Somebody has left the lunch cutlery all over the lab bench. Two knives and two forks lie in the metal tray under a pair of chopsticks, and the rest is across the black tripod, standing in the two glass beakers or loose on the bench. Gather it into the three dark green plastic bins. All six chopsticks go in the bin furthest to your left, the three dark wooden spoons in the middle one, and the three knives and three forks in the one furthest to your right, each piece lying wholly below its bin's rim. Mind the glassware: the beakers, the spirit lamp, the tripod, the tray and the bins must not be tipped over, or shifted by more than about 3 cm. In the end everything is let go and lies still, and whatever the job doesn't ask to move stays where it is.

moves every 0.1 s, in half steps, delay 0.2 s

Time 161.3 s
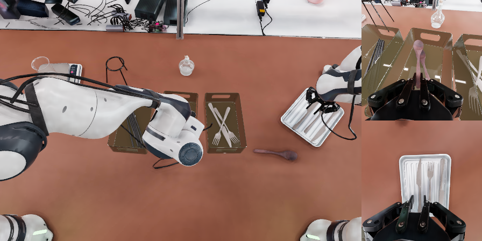C563 R650728376500600499571499429033e640582290 L505734355490581557598500518015e421605298

L498500499500500500505
hold
hold
hold
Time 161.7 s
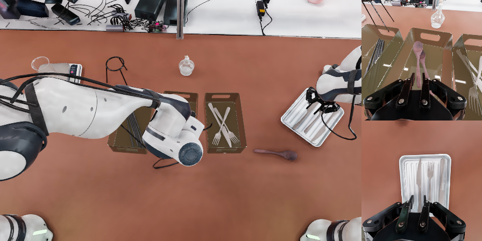C563 R650728376500600499571499429033e640582290 L505734355490581558598500518027e420604298

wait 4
R500516500503498499500 L498476499
R502534501 L498452499
R501548503503496499500 L498428499
R503560504505496498500 L496412498
R503560504505496498500 L486406493
R503554504 L475408492495502506500
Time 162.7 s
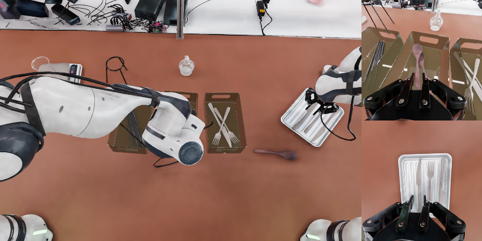C563 R650731376501600499571499429033e640584292 L506729356491580559598497519027e419602297

R504546502 L455416491491504509500
R503538504 L440424490488504510500
R503532504 L425436490484506510500
R502528505 L417446488482508509500
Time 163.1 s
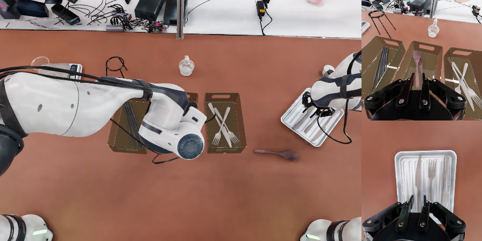C563 R650737376501600500571499430033e640586295 L505717356492581558598497517027e414595293

R502526505 L412454488480510508500
R504526506 L410460487480512508500
R504526506 L411460485479514505500
R504526506 L412460483479514505500
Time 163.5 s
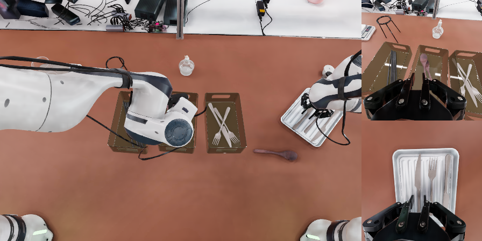C563 R650739375501600500571499430033e640587297 L495710357491585552599501515027e406588290

R503524508 L413458482479514505500
R503524508 L413458482482514505500
R503520508504498502468 L415458482482514505500
R503518508504498502468 L415458482482514505500
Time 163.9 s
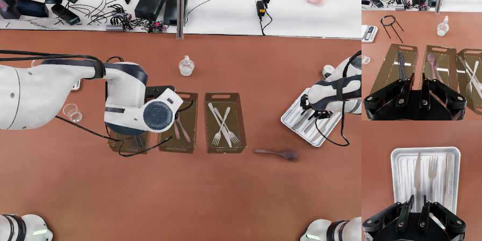C563 R650741375501600500571499430033e640588298 L483706356493590544599503510027e398583285

R502516510504498500471 L415458482482514505500
R504514511504496500481 L417458483483514503500
R502514510504496500488 L419460484483516503500
R502514510504496500489 L419460484483516503500
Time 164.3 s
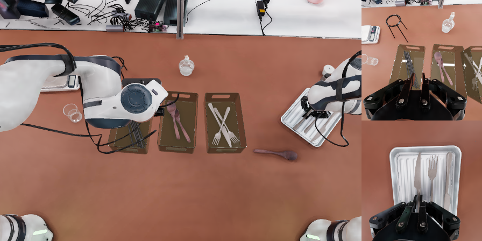C563 R650741375501600500571499430012e640588298 L472701356494593536600505505027e391578277

R502514510504496500489 L419462484483516503500
R502514510 L420462485484516501500
R501484503502496501490 L425464485486516502500
R500456496497496501490 L427464486486516502500
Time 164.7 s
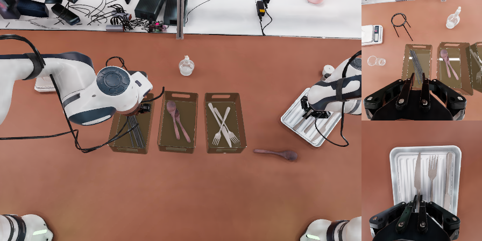C563 R650741375501600500571499430012e640588298 L461696356495596528600506499027e387575269

R501446494 L441472484488514501500
R501418494 L439472483486512502500
R501400494 L434472481483514503500
R503414490 L447476481485512504500
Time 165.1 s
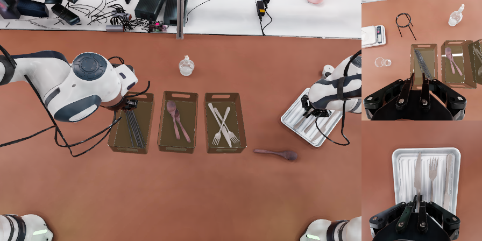C563 R650737376501600500572499430012e640586296 L452692356497597524600504494027e384573262

R504438488 L443474481485512504500
R505466485 L439472479483514503500
R507484481 L430468479481516502500
R507492481 L426466479479516501500
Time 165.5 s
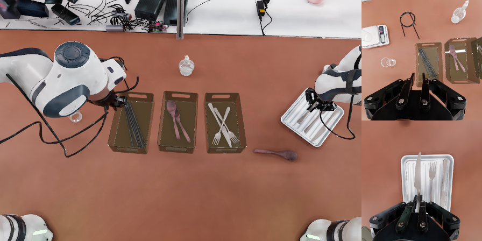C563 R649728377500600500572500430012e640583291 L444689356497598519599505490027e382573257

R507492481 L424464478479516498500
R507492481 L429466476479516498500
R507492481 L452474476483514498500
R507492481 L461476476485514499500
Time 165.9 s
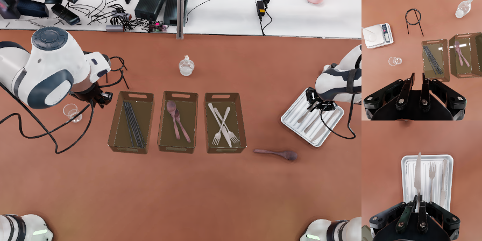C563 R649728377500600500572500430012e640583290 L433685357498599512599504485027e379572253

R506492483 L468480475485514499500
R504490488 L469480476484512496500
R500492491 L473482478486512497500
R498492495 L477482480486510497500
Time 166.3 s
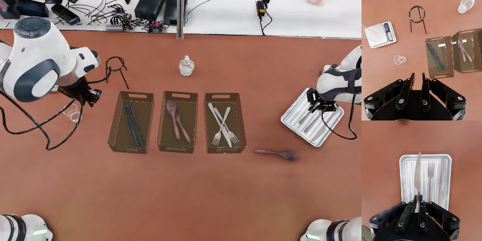C563 R650728376500600499572499430012e640582290 L426682356498600508598503481027e377572251

R498494495 L483482480487510498500
R500494496 L487482480488510496500
R500496496 L491484482488510496500
R500496496 L490482484488510496500
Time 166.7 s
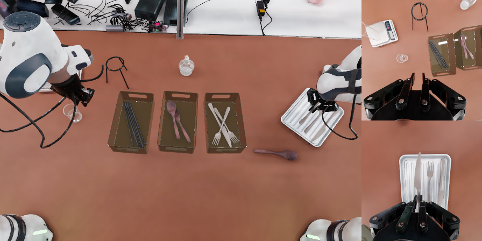C563 R650727375500600499572499431012e640582289 L422681356498600505598503480027e377572250

R500496496 L490482484488510496500
R500496496 L496484485488508496500
R500496496 L501486485488508496500
R500496496 L505488485491508496500
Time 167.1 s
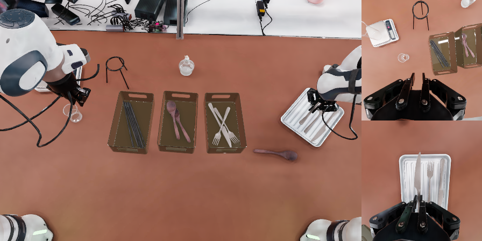C563 R650727375500600498572499431012e640582289 L419680355499600504598502479027e376572249

R499496497 L507488486491508496500
R499496497 L509488487491508496500
L507488486491508496500
L507488486491506496500
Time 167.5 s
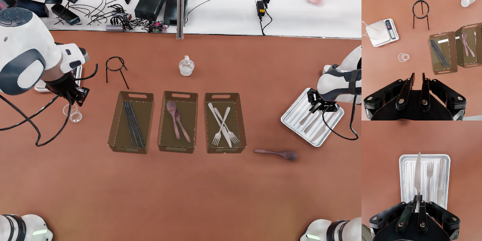C563 R650727375501600498573499431012e639582289 L419680355499600503598502478027e376572249

L507488486492506498500
L507488486492506498500
L509488487492506498500
L509488487492506498500
L507488486492506498500
L507488486492506498500
L508490484492506498500
L508490484492506498500
L508490484492506498500
L508488484492506498500
L508490484492506498500
L508490488493506496500
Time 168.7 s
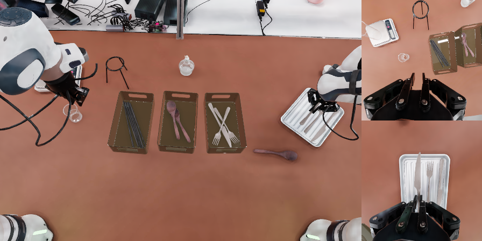C563 R650726375501600498573498431012e639582288 L419680355499600503598502478027e376572249

L509492491495506497500
L507492490495506497500
L507492490495506497500
L507492490495506497500
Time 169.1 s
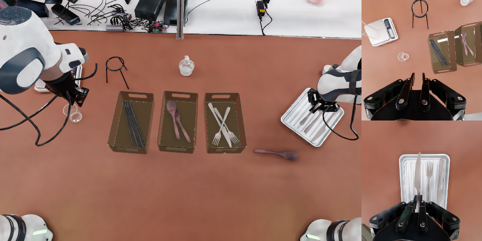C563 R650726375501600498572498431012e639582288 L419680355499600502597501477027e376572249

L506492492495506497500
L506492492495504497500
R480492499502498501490 L506492492495504497500
R460482496 L506492492495504497500
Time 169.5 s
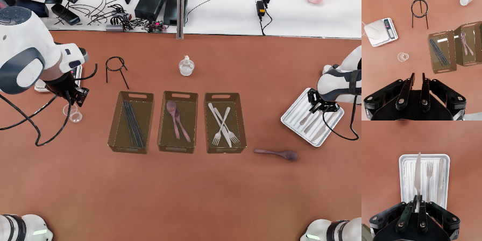C563 R650726375501600498572498431012e639581288 L419680355499600502597501477027e376572249

R440476490502494501490 L506492492495504497500
R427474486502492501490 L506492492495504497500
R422474482502492501490 L506492492495504497500
R421476479500492500490 L505492494496504500500
R424478478500492500490 L504496496
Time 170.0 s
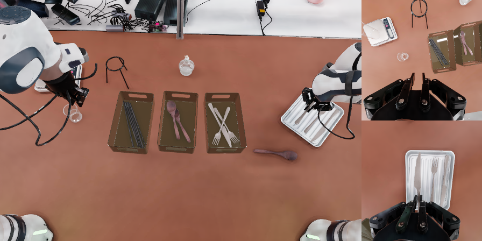C563 R641724374501600499575499433012e637580286 L420679354500600501597500477027e376572249

R426480479500492500490 L504498497
R427480480502492501490
R427480480502492501490
R427480480502492501490
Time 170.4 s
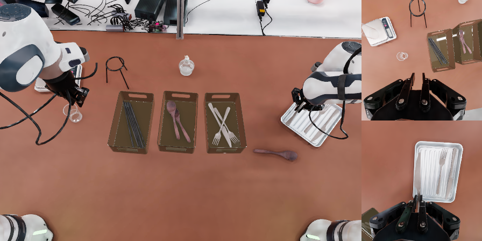C563 R629721372501600499577499437012e634579282 L420678354500600500597500475027e376572249

R427480480500492500490
R427480482500492500490
R427480482500492500490
R426480483502492501490
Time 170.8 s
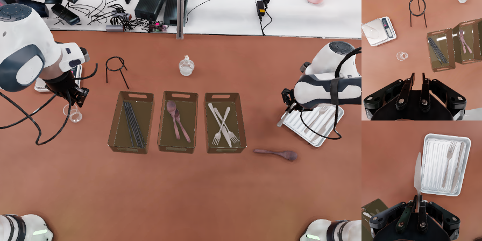C563 R618719370501600499580499440012e632578280 L420678353500600500597500475027e376572249

R426482483502492501490
R426482483502492501490
R427482484500492500490
R427480484500492500490
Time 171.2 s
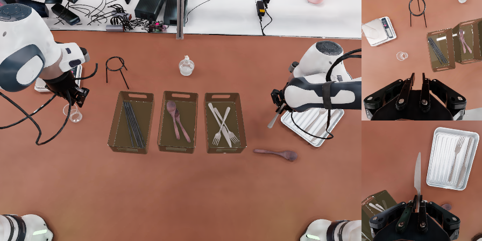C563 R606716368501600500582499443012e630577278 L420678353500600500597500475027e376572249

R426480488500492500490
R424480491500492500490
R423480493499492502490
R422484495499492502490
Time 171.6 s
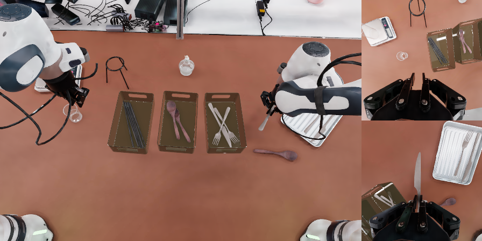C563 R596714365501600500585499447012e628577276 L420678353500600500597500475027e376572249

R420486494499492502490
R419490496500492500490
R418494495500492500490
R417498497499492502490
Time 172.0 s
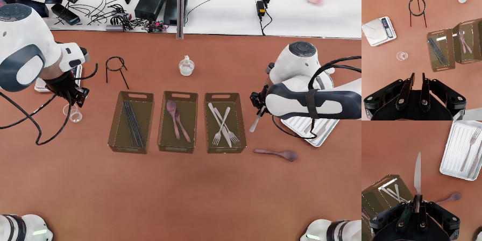C563 R585712362501600500587499451012e626577275 L420679353500600500597500475027e376572249

R416504499499492502490
R415508500499492502490
R415510500497492501490
R413512499497492501490
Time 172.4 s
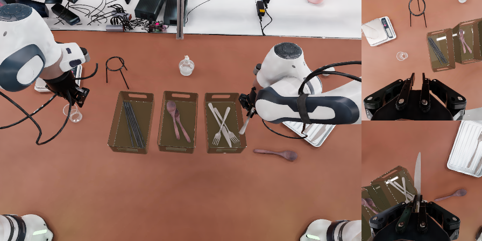C563 R574710360501600501589499454012e624577275 L420679354500600499597500475027e376572249

R412512501497492501490
R417524501497492501490
R420538503497492501490
R439558506497494501490
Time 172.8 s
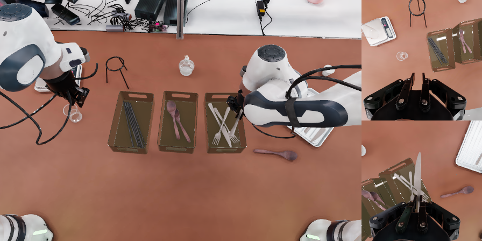C563 R563711358501600501591499458012e620579278 L420679354500600499597500475027e376572249

R454574508
R466584514
R474586516
R478568518
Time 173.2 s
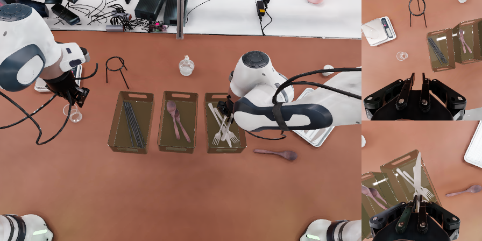C563 R557718356503600500592497461012e617581282 L420679354500600499597500475027e376572249

R480560517
R481552520
R482548518
R482544518
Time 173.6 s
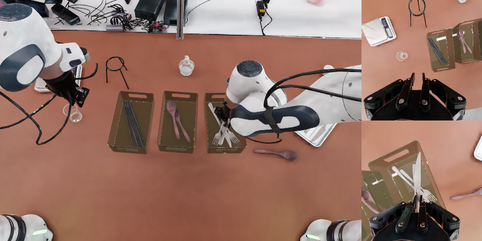C563 R557727356503600499592497461012e614585288 L420679354500600499597500475027e376572249

R481540515
R483536516
R483532516
R483530516
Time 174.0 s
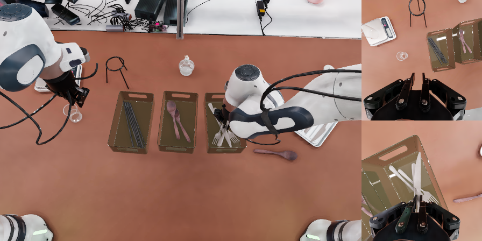C563 R556732357503600499592497461012e613587290 L420679354500600499597500475027e376572249

R483530516
R484530514
R484526514
R484520514
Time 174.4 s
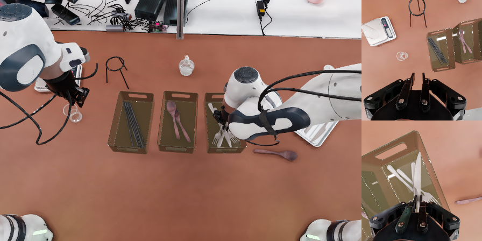C563 R556734357503600499592497461012e612588292 L420679354500600499597500475027e376572249

R486516515
R486512515
R486512515
R486512515
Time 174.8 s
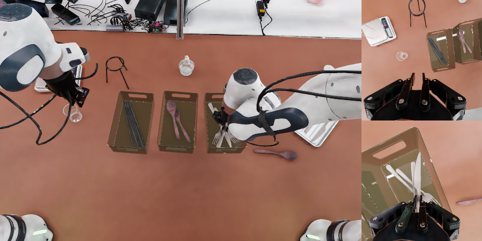C563 R556735357503600499592497461012e612589293 L420679354500600499597500475027e376572249

R484512514
R485512513
R485512513
R487514513
R487514513
R487514513
R487512513
R487512513
R488512512
R488510510
R491508509
R491508509
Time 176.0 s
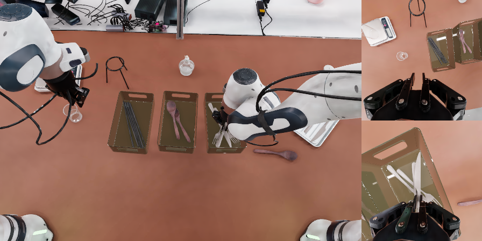C563 R556736357502600499592498461012e612589293 L420679354500600499597500475027e376572249

R491508509
R491508509
R491508509
R491508509
R492508507
R495506506
R496502503
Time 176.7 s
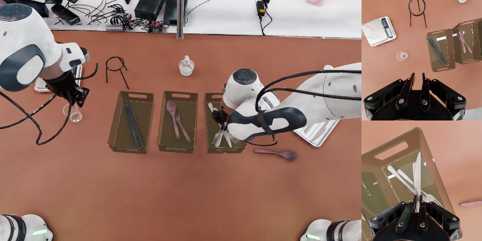C563 R555737358501600500592499461012e611590294 L420679354500600499597500475027e376572249

hold
hold
hold
hold
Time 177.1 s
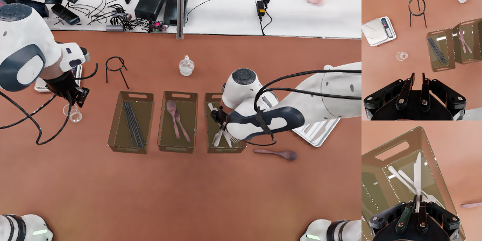C563 R554737359501600500592499461012e611590294 L420679354500600499597500475027e376572249

R501498498500500500514
R501498498500500500513
R501498498500500500513
hold
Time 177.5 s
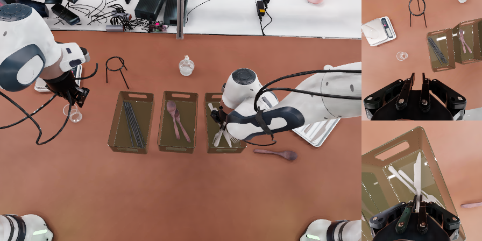C563 R554737359501600500592499461020e611590294 L420679354500600499597500475027e376572249

hold
hold
hold
hold
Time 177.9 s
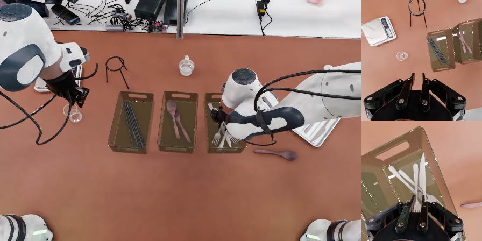C563 R554737359501600500592499461025e611590294 L420679354500600499597500475027e376572249

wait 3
R501474498
R501450498
R502428496
R504412493
R510408489
R516410486
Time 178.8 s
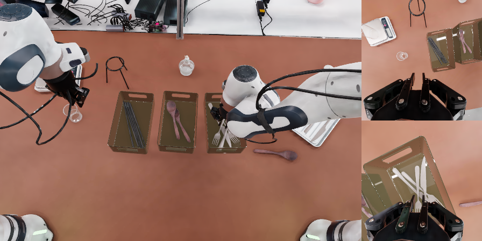C563 R554730360501600502592500460025e613588291 L420679354500600499597500475027e376572249

R536426486495502502500
R554442486495504502500
R573464487495504502500
R584482488495504502500
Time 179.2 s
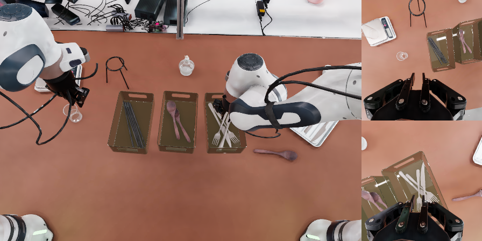C563 R556719362501600503591500458025e616583285 L420679354500600499597500475027e376572249

R588490488495506502500
R590494489495506502500
R588494490496506503500
R584494492496506503500
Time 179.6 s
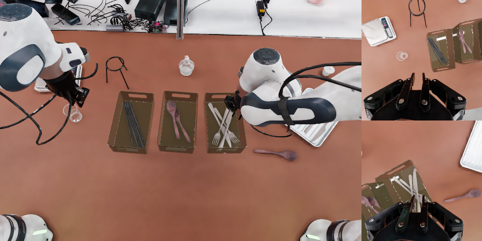C563 R568717363502600501589499455025e620580282 L420679354500600499597500475027e376572249

R581496493498506504500
R580496495498506504500
R580500495500506504500
R580500495500506504500
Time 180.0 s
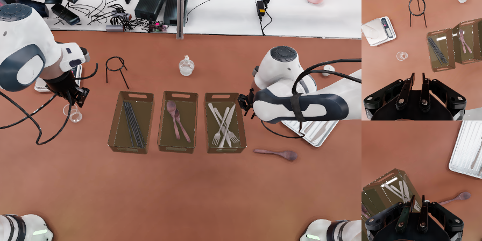C563 R581717364502600500587498451025e624579280 L420679354500600499597500475027e376572249

R580504495500506504500
R578504496500504504500
R578506496500504504500
R577506498500506504500
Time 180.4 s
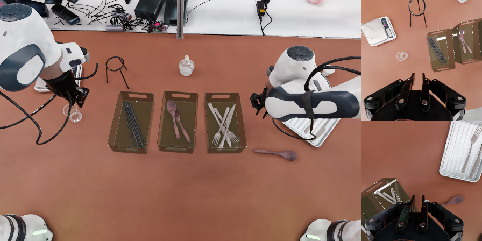C563 R593718365502600500585498447025e627578279 L420679354500600499597500475027e376572249

R577506498500506504500
R577506498501506503500
R577506498501506503505
R577508498500506504505
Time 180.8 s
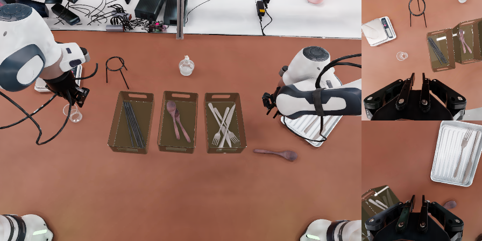C563 R605720366502600500582498443025e629578279 L420679354500600499597500475027e376572249

R577508498500506504505
R578508501500506504500
R576508500501506503500
R575510501501504503500
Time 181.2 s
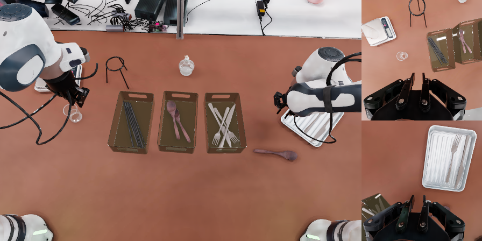C563 R617721367502600500580498440030e632578279 L420679354500600499597500475027e376572249

R573512501500504504500
R574514503500504504500
R575516506500506504500
R575518506500506504500
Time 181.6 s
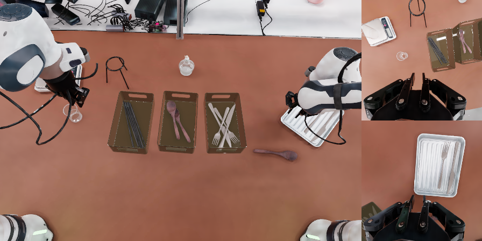C563 R629722368502600500577498437030e634578280 L420679354500600499597500475027e376572249

R574522508500506504500
R573522510501506503500
R574522512501506503500
R572520513501506503500
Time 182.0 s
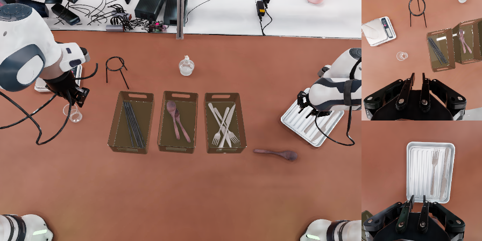C563 R641723368502600500574498433030e637578281 L420679354500600499597500475027e376572249

R551516514
R546516516
R539516515500502504500
R538516514
